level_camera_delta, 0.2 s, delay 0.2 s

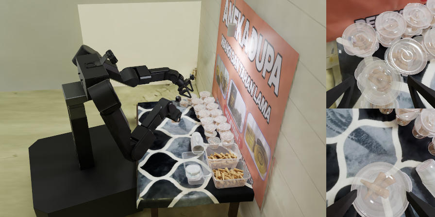R 69 1133 1549, 33 86 38, 77 -1 -63, 63. L 190 1157 1874, 68 71 -16, -23 0 -97, 84. Camera 1264, 0 56 83, 100 0 0

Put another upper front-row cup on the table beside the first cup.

R437561525501498502498 L500500500500500500501
